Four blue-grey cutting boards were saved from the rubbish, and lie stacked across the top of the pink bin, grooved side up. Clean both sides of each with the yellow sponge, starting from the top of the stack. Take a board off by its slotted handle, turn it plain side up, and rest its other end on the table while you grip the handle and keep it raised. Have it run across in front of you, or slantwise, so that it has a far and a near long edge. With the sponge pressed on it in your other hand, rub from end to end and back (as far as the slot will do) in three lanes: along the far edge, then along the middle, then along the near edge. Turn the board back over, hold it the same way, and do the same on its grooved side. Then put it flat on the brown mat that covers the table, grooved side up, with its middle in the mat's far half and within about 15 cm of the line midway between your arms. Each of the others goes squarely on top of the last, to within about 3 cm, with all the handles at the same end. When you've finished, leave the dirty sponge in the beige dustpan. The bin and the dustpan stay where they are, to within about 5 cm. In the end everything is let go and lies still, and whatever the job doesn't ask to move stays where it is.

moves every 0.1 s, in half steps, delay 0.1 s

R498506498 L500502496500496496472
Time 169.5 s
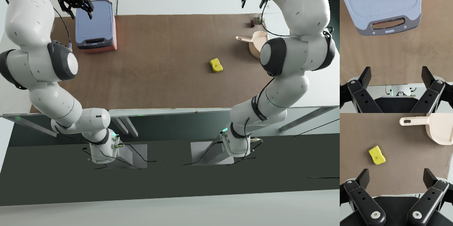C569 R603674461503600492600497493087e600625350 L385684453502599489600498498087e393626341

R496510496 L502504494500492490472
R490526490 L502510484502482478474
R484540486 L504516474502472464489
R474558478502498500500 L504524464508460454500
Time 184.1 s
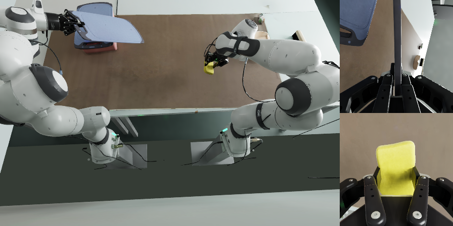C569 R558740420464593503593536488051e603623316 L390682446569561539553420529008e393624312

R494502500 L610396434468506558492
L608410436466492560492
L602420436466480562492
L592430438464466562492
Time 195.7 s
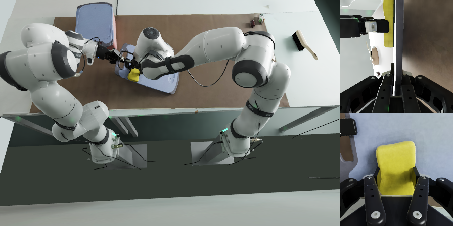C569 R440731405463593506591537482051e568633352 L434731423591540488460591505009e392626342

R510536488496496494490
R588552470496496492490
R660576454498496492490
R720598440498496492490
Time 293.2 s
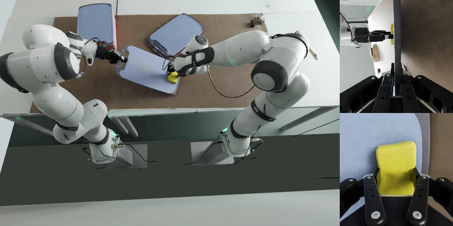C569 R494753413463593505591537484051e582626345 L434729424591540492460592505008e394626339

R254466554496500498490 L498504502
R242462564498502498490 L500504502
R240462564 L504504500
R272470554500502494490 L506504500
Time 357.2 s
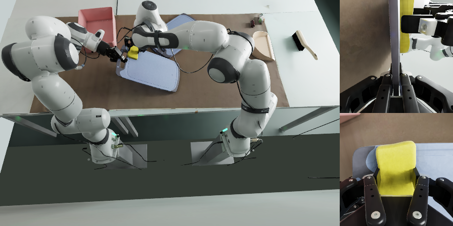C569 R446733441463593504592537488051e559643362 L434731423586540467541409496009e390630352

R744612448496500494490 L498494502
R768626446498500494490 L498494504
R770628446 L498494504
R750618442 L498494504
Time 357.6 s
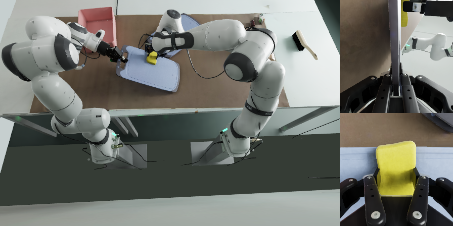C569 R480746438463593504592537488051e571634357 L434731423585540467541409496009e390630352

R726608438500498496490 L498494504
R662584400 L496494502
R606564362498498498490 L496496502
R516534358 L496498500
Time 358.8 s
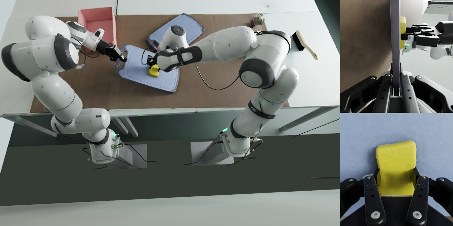C569 R465741419462592505592538489051e573631350 L433730423586540467540409494008e390630352

R302474552502504494490 L504504498
R380498534500502494490 L506502498
R446516520498500494490 L506502498
R538544500498500494490 L506500498
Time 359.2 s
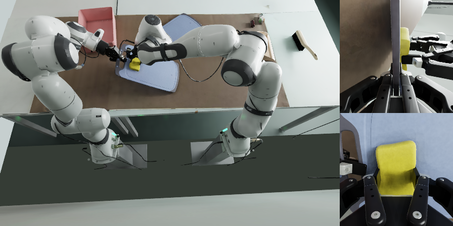C569 R445733422463593504592538489051e564636355 L433730423586539467540409495008e390630353

R606558486498500492490 L506500498
R670580472498500494490 L506500498
R718600460498500494490
R748614458498500494490
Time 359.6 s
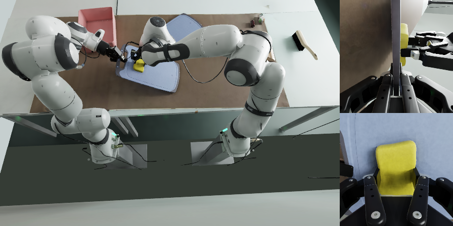C569 R463740420463593504592538488051e571632351 L434731423585539466540409495008e390630353

R762622454498500492490
R748616456500498494490
R730608458502498494490
R674586418500498496490
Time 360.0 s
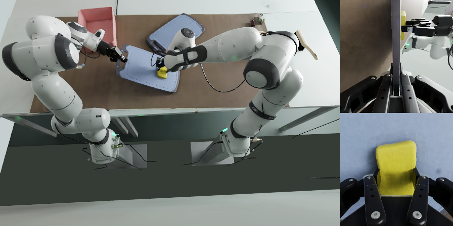C569 R498754416463593504592537488051e583626343 L434731423585539466540409495008e390630353

R622568380
R536538362498498496490
R470516356
R386498414496498498490
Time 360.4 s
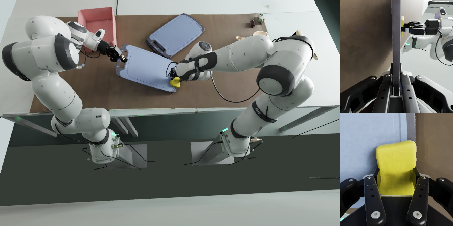C569 R505758399463593504592537488051e587624337 L434730423585540466540409495008e390630353

R326486472
R274470524
R236460554496502498490
R220452568498504498490
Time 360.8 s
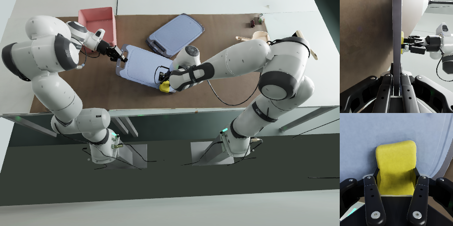C569 R482749397463593505592537489051e583625338 L434730423585540466540409495008e390630353

R214450570
R240456562498502498490
R270462556500502496490
R348484540
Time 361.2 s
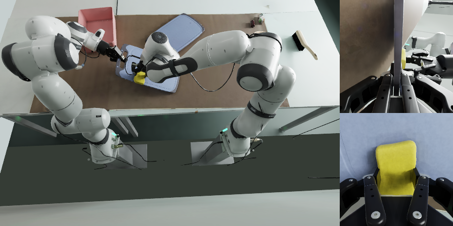C569 R446734402463593505592538489051e570631348 L434730423585540466541409496008e390630353

R412502526500502494490
R512532508498502494490
R588552492498500492490
R660572480498500494490
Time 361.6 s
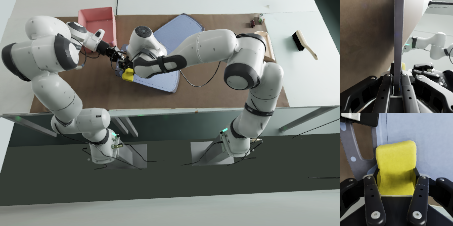C569 R439733403463593504592537488051e565634350 L434730423585540466541409496009e390630353

R718592466498500494490
R762612462500500494490
R784624456502500492490
R776622458502500492490
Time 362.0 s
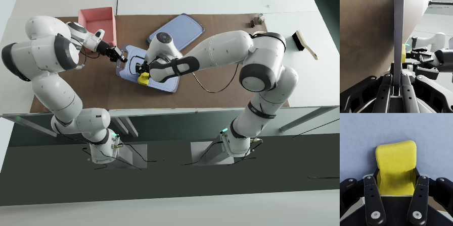C569 R474746400463593503592537488051e579627342 L434730423586539466541409496009e390630352

R760616458502500494490
R706596466
R658578474502500496490
R580558494502500498490
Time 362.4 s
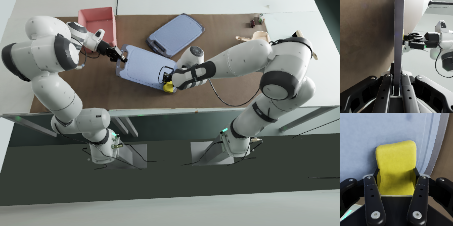C569 R504758395463593504592537487051e588623335 L434730423585540466541409495009e390630352

R518544510502500502490
R488530514
R482526514
R482522514
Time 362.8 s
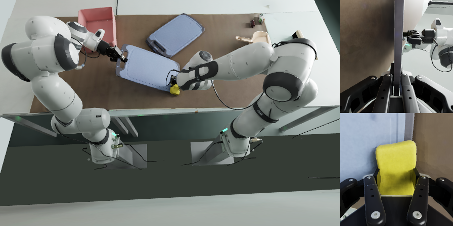C569 R506760395462592505591538487051e590623334 L434730423585540466541409495008e390630352

R482520514
R482520514
R484520514
R484520514
R484520514
R494504514
R504488514
R540452524 L498486500
R576418534500498496490 L498472500
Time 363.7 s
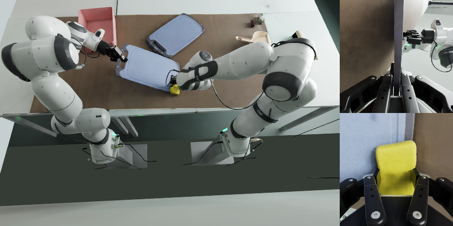C569 R507759396462592505592538488051e592623332 L434730423586540467540409495008e390630352

R620398548498500494490 L496440496500502498492
R652390554498500492490 L496410490
R672400558500500490490 L502394492498500496492
R676414558500500486490 L510384488496500492492
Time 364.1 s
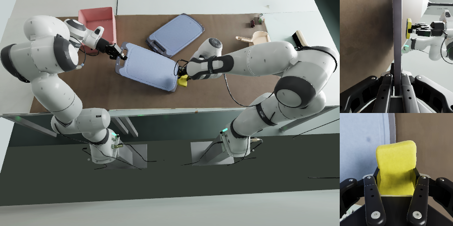C569 R524745406464593504593536489051e602623324 L434724425585541468542409495008e390629350

R676430562500498484490 L536414510494490486492
R674442566500496484490 L560446532492480480492
R672448574498496482490 L588472568494466474492
R670452580498494482490 L604492594494456472492
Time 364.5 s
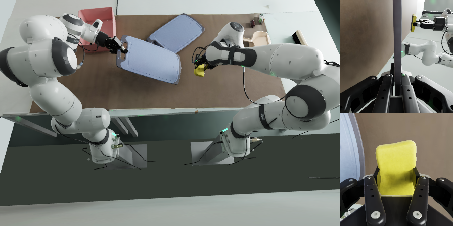C569 R552734417470595504595530490051e609624314 L443716433591536480537407501008e392628347

R670456584496494482490 L612500610498452472492
R672460588496496480490 L612502618502452472492
R674468590496496480490 L616502628506450474492
R676476594494496478490 L618502636510450474492
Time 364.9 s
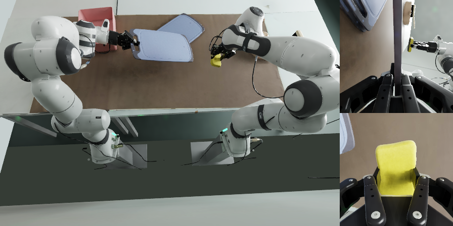C569 R573727428475597505596526492051e609624315 L458720451596528505527404510008e395630351

R678484596492496478490 L618502636514450478492
R680490598492496476490 L614502636514450480492
R680496600490496476490 L602506626514456482492
R682500600490496476490 L588508614516460484492
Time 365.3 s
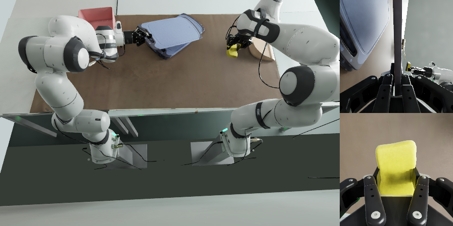C569 R597724441481598505598519493051e608623324 L474725469591521535517402514008e400633359

R684506600490496476490 L568520588516472488492
R686512598490496476490 L552530568514480490492
R686520596488496476490 L530540540512490492492
R686528594488496478490 L516548520510498494492
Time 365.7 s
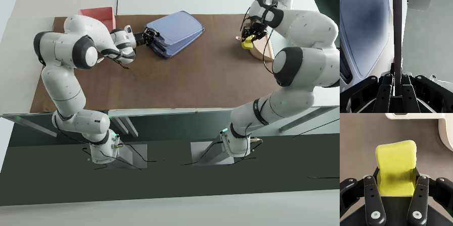C569 R625724457490599504599510495051e606624342 L482737478585520548514402516008e404639367

R684542594488496478490 L508540508510502496492
R682552594490496480490 L504528504508502496492
R664574586490498486490 L502510506508502498492
R650590582492498490490 L502504506506502498492
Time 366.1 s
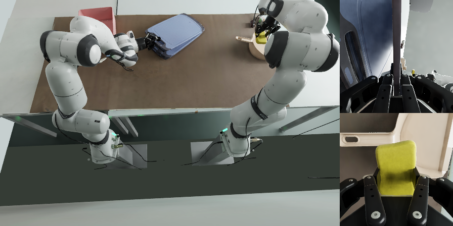C569 R649731469498600502600502497051e607630361 L483742477585519549513402515008e405641371

R614610566492500494490 L502502506506502498492
R586622552494500496490 L502502506506502498492
R548620534 L502502506506502498492
R524610520 L502502506506502498492
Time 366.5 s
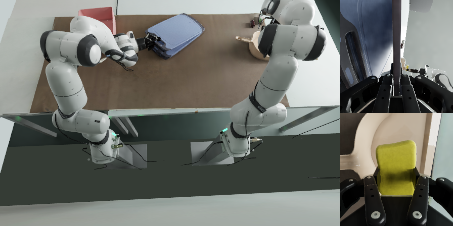C569 R660746474500600500600500497051e608637374 L483742477585519549514402514008e405642371

R508588510 L502502506506502498492
R500570504 L502500506
R500550498 L502498506
R502538496 L502494504
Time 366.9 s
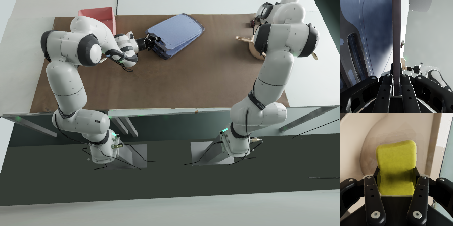C569 R660758476501600499600499498051e608642380 L483743478586518548513402513008e405642372

R506524496 L502492502
R508516496 L502492502
R508512498 L500492500
R508512498 L500492500
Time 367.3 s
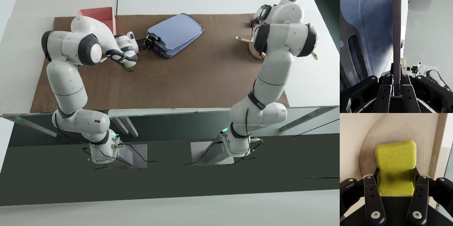C569 R660759475501600499600499498051e608642381 L483743478586517548513402512008e405643373

R508512498 L500492500
R508512498 L500492500
R508512498 L500492500
R506510498 L500492500
R502506500 L500494498
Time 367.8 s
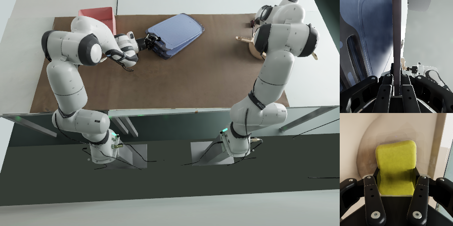C569 R661760475500600499600500497051e609643381 L483743478586517548513402512008e405643373

L500494498
L500496498
L500496498
L500496496
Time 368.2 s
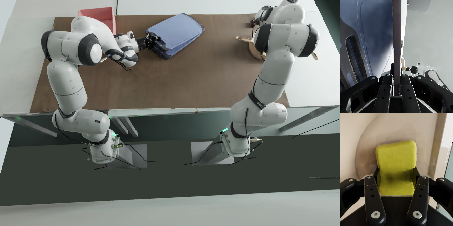C569 R661761475500600499600500497051e609643381 L483743478586517548513402512008e405643372

L500496496
R500498500500500500521 L504474492498504498537
R500498500500500500521 L510452486498506498537
R500498500500500500521 L508456492492498504537
R500498500500500500515 L504472496486488512525
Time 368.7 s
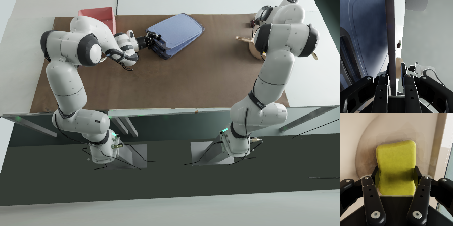C569 R660761475500600499600500497071e609643381 L484737479586516549512401511037e405641370

L496502500478480522513
L494522506474472530500
R500486500 L492544506472474536500
R500474500 L492558508470476540500
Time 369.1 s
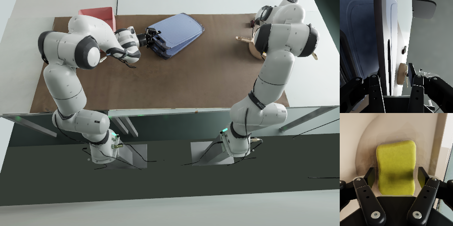C569 R660761475500600499600500497072e609643381 L483738480578530555523405520045e407638366

R500446500 L490564508470482540500
R500418498 L488568506470486542500
R500388492 L480548492478492530500
R500370486 L470530480488496520500
